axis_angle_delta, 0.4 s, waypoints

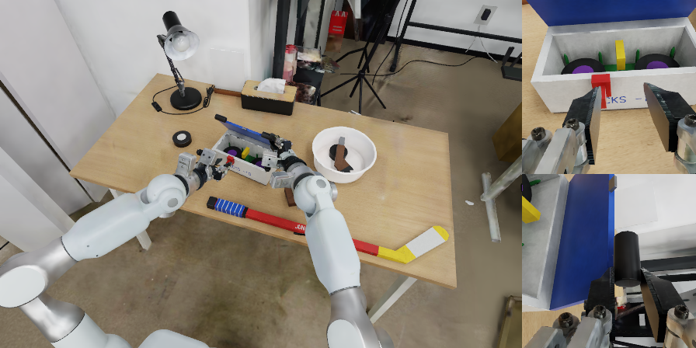R 730 -16 209, 79 58 -22, 31 -6 95, 21. L 640 119 145, 85 -18 -50, -21 -98 0, 33. Camera 30 -184 952, 58 17 -79, 28 -96 0

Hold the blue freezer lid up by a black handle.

right position: 2.2 -0.4 1.1; rotation: 0.52 0.52 -0.68 0.8; gripper: 0.0
left position: 0.0 -0.1 0.0; gripper: 3.4
